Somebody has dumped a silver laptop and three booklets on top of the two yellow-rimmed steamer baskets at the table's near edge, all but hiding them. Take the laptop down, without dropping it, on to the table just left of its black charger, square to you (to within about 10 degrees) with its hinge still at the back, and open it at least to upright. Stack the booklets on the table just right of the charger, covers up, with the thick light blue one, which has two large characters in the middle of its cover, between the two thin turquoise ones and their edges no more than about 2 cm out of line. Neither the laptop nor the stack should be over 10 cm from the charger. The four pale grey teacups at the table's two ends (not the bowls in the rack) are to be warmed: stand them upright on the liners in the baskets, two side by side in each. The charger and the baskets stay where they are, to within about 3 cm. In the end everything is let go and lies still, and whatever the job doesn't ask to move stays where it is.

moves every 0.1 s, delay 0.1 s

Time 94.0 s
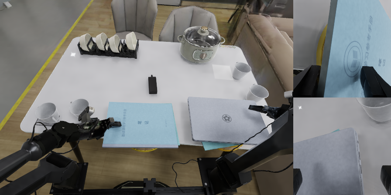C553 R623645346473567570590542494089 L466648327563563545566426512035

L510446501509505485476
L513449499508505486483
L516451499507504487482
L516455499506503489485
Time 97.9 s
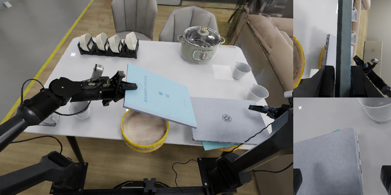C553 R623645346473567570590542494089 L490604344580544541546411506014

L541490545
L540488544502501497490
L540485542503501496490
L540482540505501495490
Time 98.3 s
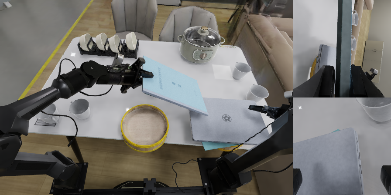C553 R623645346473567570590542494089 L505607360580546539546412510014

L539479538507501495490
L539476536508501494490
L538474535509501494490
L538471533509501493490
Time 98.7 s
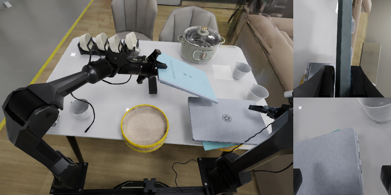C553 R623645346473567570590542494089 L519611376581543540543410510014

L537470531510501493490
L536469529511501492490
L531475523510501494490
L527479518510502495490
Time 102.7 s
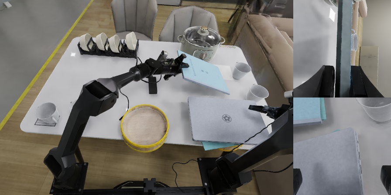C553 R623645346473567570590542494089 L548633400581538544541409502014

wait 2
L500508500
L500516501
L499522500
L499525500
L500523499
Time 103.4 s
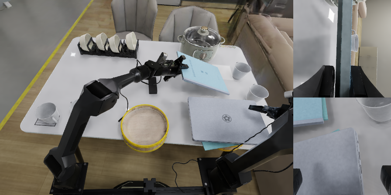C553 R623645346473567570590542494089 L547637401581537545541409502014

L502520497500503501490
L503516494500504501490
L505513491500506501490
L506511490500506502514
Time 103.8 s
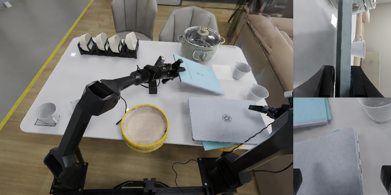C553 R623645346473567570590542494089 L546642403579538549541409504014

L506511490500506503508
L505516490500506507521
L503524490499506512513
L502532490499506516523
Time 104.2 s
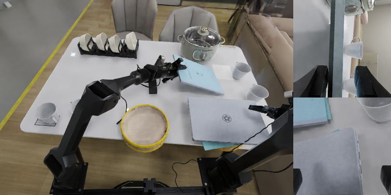C553 R623645346473567570590542494089 L546640404578538549541409504036

L502538490499505519517
L502546491499505522525
L503553491498505524517
L503558491498505524518
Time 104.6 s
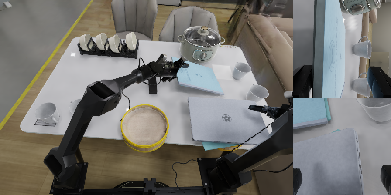C553 R623645346473567570590542494089 L546643403574548547553415504068

L503560491498504524510
L502557491499503521511
L499551493500502519507
L492540494502502514500
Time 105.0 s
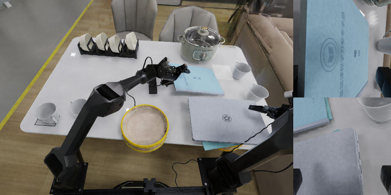C553 R623645346473567570590542494089 L546653401565562544567426506084

L485531495503502510500
L481525496503502508500
L479519497504502506500
L479512499505502505500
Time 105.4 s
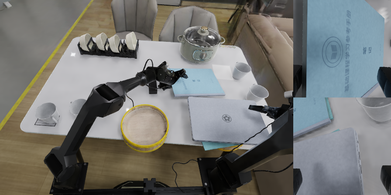C553 R623645346473567570590542494089 L542656399562566542570429507085

L479511499505502506500
L483519499504502507500
L487532498502502509500
L490544497500502510500
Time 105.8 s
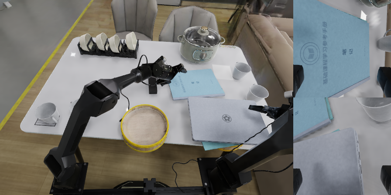C553 R623645346473567570590542494089 L540647399566560545567425503085

L490547497499502510500
L491546497499502510500
L491545497499502510500
L493539498498501509500
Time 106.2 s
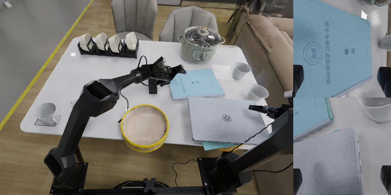C553 R623645346473567570590542494089 L539651398564562545569427502085

L495530498499501507500
L497518499499501504500
L498507500
hold
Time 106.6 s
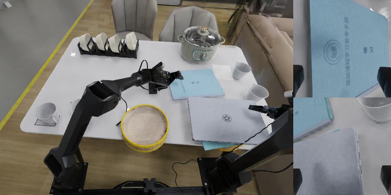C553 R623645346473567570590542494089 L537658398561566544573432502085

hold
hold
L497487498
L494474497
L497454485500499500500
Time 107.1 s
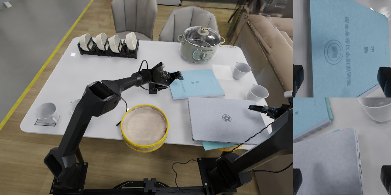C553 R623645346473567570590542494089 L537657398561566544573432502085

L500437474502498499500
L506444453500499500500
L514460433498500502500
L518481421496502504500
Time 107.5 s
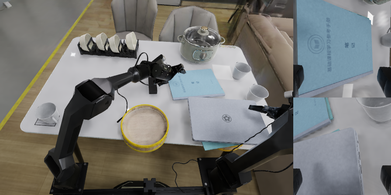C553 R623645346473567570590542494089 L537639387560565546573431502085

L518493418496502506500
L517500422497502506500
L516502424498502505500
L514506429500502505500
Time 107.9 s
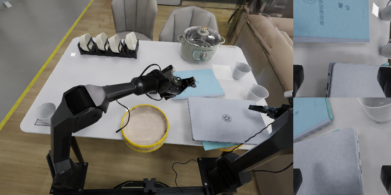C553 R623645346473567570590542494089 L543636360558570541576435503085

L513509432501503505500
L512515440502503505500
L510520447503503506500
L506522461503502506500
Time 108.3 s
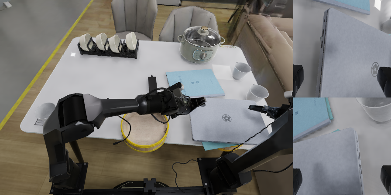C553 R623645346473567570590542494089 L548639338558572539578437499085

L503523472503501506500
L500518487503500506500
L498514497503499506500
L496513502503499506500
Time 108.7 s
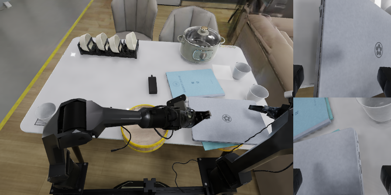C553 R623645346473567570590542494089 L549641330558571539578438498085

L496513504502499506500
L496512503502500505500
L496512503503500505500
L497509503502500505500
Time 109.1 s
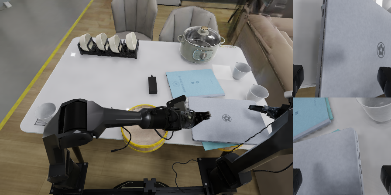C553 R623645346473567570590542494089 L549642330557572540579439497085

L497507502502500503500
L498504501
hold
hold
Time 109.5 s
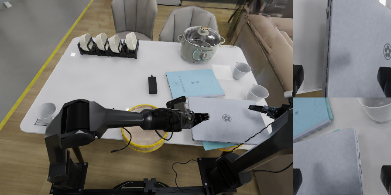C553 R623645346473567570590542494089 L548644331554573541581442496085

hold
hold
hold
hold
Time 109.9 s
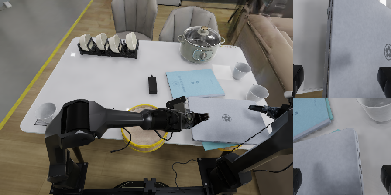C553 R623645346473567570590542494089 L548644331554573541581442496085

hold
L501498499
R496507508500500504500 L508506502
R493514516500500509500 L516514505
R490517521501500510500 L520518507500501500500
R491516522501500509500 L520517509
R493513519501500506500 L517512510500501499494
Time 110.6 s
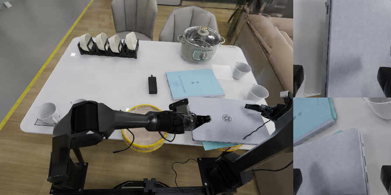C553 R620650351466563570586551495089 L552651331554574540582443496085

R493511517500500504500 L514509512501500498494
R496507512500500502494 L510504510501500498488
R497503509500500501494 L507500508500499498488
R497501505501500500488 L505496506500499498488
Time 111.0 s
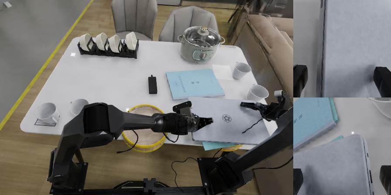C553 R619653355464562570583555494084 L556654333555574540581442494070

R497499503501500499488 L504497506500499499488
R497499502501500499488 L503497505500499499488
R496499501500499499488 L501498505500499500488
R497498501500498499488 L500498505500499500494
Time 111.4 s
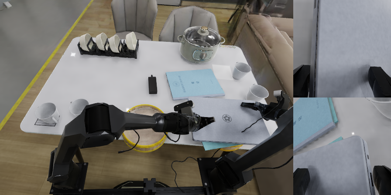C553 R619653355464561571583556494067 L557654333556573540580441495061

R497499501500498498488 L500499505500499501488
R497499500500498498494 L500499505500499501494
R497499500500498498488 L500499505501499501494
R498499500500498498494 L499498505501499501494
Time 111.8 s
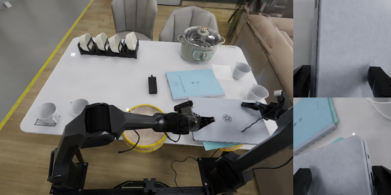C553 R619653355464561571582556493066 L557654333556573540580441495061

R498499500500498498494 L499499506500499501504
R498499500500498498494 L499499507
R498499500500498498504 L499499506
R498499500 L500498505
R498499500 L500499505
R498499500 L499499505
R498494502502499498500 L498495509503499501500
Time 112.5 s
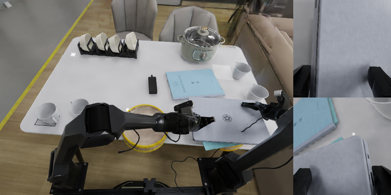C553 R619653355464561571582556493066 L557654333556573539580441495061

R497489504505499498500 L498491512505500501500
R496483506506499498500 L497486514506500501500
R496477509507499499500 L496481516507500501500
R495470510506499499500 L496473518507500501500
R494463512506499499500 L495466520506500501500
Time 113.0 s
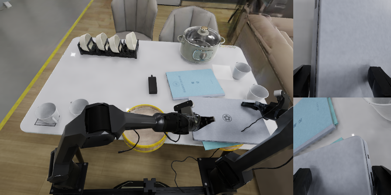C553 R619653356466561571583555492066 L557653334556573540581441495061

R492456514506498500500 L493460521506500501500
R489453514506497501500 L491456520506500501500
R486456513506496501504 L490458518505500501500
R486459511506497501500 L489461516505501500500
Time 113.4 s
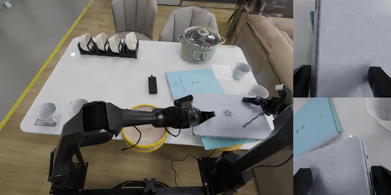C553 R618646359468561572583554491064 L556647337555573542581442494061

R488466508506497501500 L491469513505501500500
R491471506506496501500 L494474511504501500500
R493475505506496500500 L496478509504501499500
R493476505506496500500 L497479509504501499500
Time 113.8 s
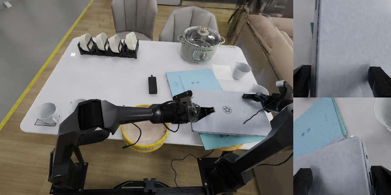C553 R617644360467561572583555491064 L555644338555573541581442494061

R493476505506496500500 L497479509505501499500
R493476505506496500500 L497479509505501500500
R493478504506496500500 L498482508504501500500
R494484503505496500500 L498486507503501500500
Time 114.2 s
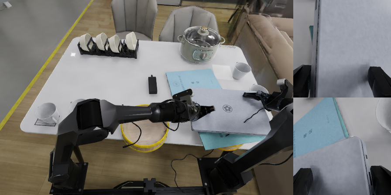C553 R617641361468560573583555491063 L554642340555572543581442492061

R494490501504496500500 L499492504
R494494500503495500500 L500496502
R494496499502495500504 L500497500
R494497499502496500500 L500498500
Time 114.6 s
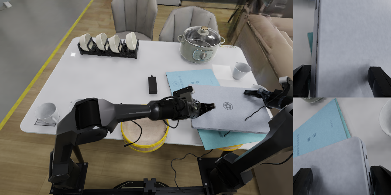C553 R617639362468559574583555492063 L554640341555571543581443491061

R494498498502496501500
R494498498501496501500
R494499498501496501500
R493499498500496501500
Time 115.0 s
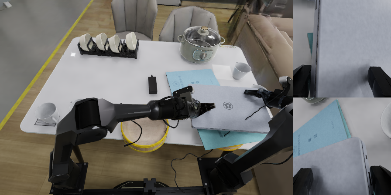C553 R617638362468558575583555494063 L554640341555571543581442492061

R493499498500496501500
R493499498500497501500
R494499498500497501500
R494499498500497502500
R485499503500497502500 L493500504
R475499508500496502500 L485500508501499500500
R461499516500497502500 L472501516
R452500521 L463502521
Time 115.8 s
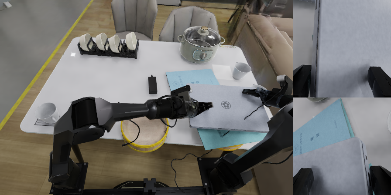C553 R612638364465558574584554497062 L549639342554572544582443493061

R446502526499500502504 L456503526501499500500
R444504529498501502500 L454505528
R445507530497502502500 L455505528499498497500
R448510530495505502500 L458502528499498495500
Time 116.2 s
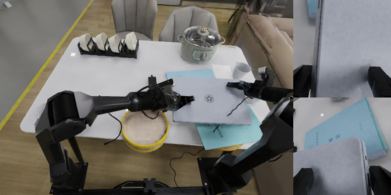C553 R594635374460555573584554505061 L531640351551573545584447492061

R448510529495506502500 L458502527499497494500
R449509529496507501504 L459502526499497494500
R449509528496507501500 L459503525499497494500
R450508528496508500500 L459503525499497494500
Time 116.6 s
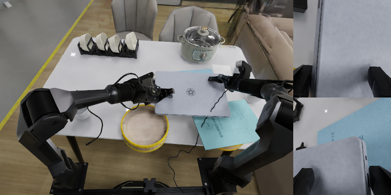C553 R575636383456556570583555507060 L513640359549575545585448494061

R450507528497508500500 L459503524499496493500
R450506529497508500500 L459503525500496493500
R450505529497508499500 L458502525500495493500
R450504530498509500500 L458501524500495493500
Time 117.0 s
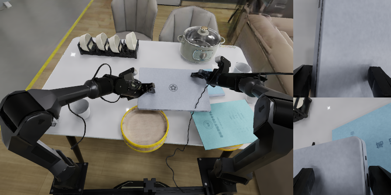C553 R556638390454557568583555509059 L494641366549575544585447495061

R450503529498510500504 L458499523501494494500
R451503529498510499500 L459499523501494494500
R451501530498511499500 L459498523500494493500
R451500530499511499500 L459498522499494493500
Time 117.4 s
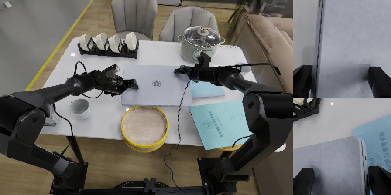C553 R537639397452558565582556510059 L475642372548575545585448496060

R450499531501511499500 L459498522499494492500
R450496532503511499500 L460498522499494492500
R449492534505511498500 L460497522498494491500
R449489536507511498500 L461497523498495490500
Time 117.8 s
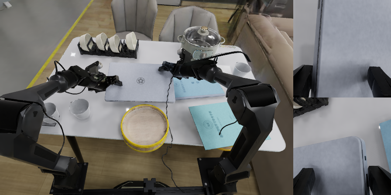C553 R518642402449563559581558507058 L456643377546576546586449498060

R449485538510511499500 L462496526499495490500
R448481541514510500500 L462495528501495491500
R447477543518509501500 L463495528501495490500
R445473544522508503500 L465497527501495489504
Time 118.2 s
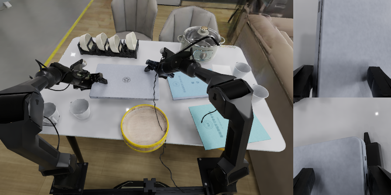C553 R502647406454573551585553500058 L437644383542577548588452500057

R445474544523507506500 L473501523499496487504
R500500500500500500504 L500500500500500500504
R500500500500500500500 L500500500500500500504
R498491523510507504504 L512508494497500499504
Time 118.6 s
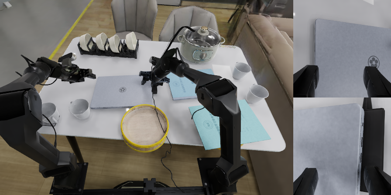C553 R500658394462588529592537511049 L430637385535577554593466488048

R500494530512510505504 L511516498494497491504
R498493537514514507504 L511519500492494488504
R498492541516516508504 L512519501492494487504
R498491542516517509504 L512519501492493486504
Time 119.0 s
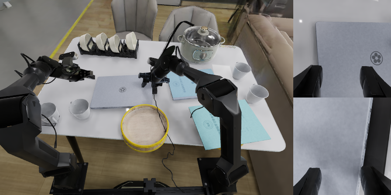C553 R501658391463590523593535515041 L430637384533577554594470485039

R498492542516517509504 L512519501492493486504
R497491541516516509504 L511518501492493487504
R496490539515515509504 L509514500494495490504
R495489536514513509504 L507507500496497493504
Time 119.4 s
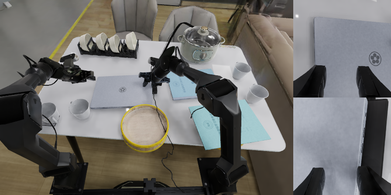C553 R502659394464589527593534510032 L431641384537578551592462492031

R493489532513510509504 L505502500499499496504
R492489529513507508504 L503500500499500498504
R492489525512506506504 L502500499500501499504
R492489523512505506504 L502500499500501500504
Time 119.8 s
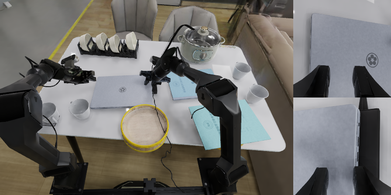C553 R502659396464588531593536506024 L432641385538577551591459494022

R491489521511504506504 L501500500500501501504
R492490518510502505504 L500500500500500501504
R494491514508501503504 L500500499500500500504
R494491512507501503504 L499500499500500501504
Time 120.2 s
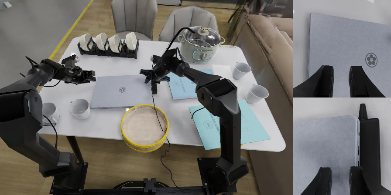C553 R502658399463586536593538505015 L432641385539577551591459494014

R495492510506501503504 L499500499500500501504
R496492510506501503504 L499500500500500500504
R496492508505501502504 L500500499500500500504
R497494504503500501504 L500500499500500500504
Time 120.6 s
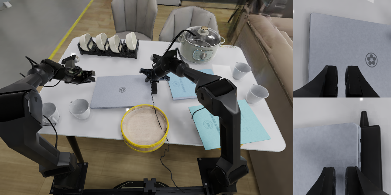C553 R501658401462584540592539505007 L432641385539577551591459494005

R498494502502500501504 L499500500500500500504
R500494502501500501504 L499499500500500500504
R501494503501500501504 L499499500500500500504
R501495502501500500504
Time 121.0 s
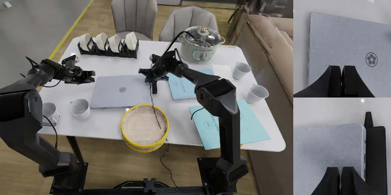C553 R500658401462584540592539506000 L433641384539577551591459494000

R502495502 L500499501500500501504
R502495502
R501496502
R501496502 L500498501
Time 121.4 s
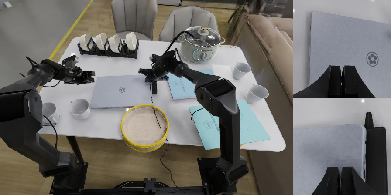C553 R500658401462583540592539507000 L432642384538577550591459494000

R501497501 L500498501
L500498501
L500498501
hold
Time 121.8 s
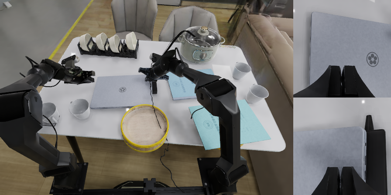C553 R500657402462583540592539507000 L432641384538577551591459494000

hold
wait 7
R504491493500500501514
R509482487499499502510
R513475470496496508511
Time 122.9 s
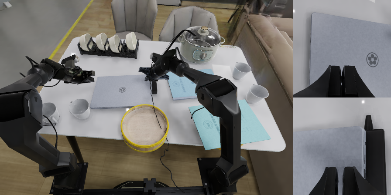C553 R501654400461583541592539507011 L432641385538577551591459494000

R514473456493493513505
R511483451490491516520
R508493453489492517517
R505503457489493518526
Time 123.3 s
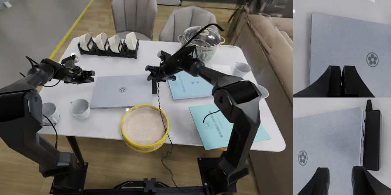C553 R506644388447578533584553511031 L432641385538577551591459494000

R504510458489495518518
R502520461487496517522
R500529463485498517513
R497533472485498513507
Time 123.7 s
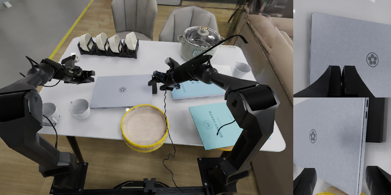C553 R509647377434570527574567508060 L432641385538577551591459494000

R495534480485499509500
R493525485488498506500
R493519486489497505500
R493514486491497505500
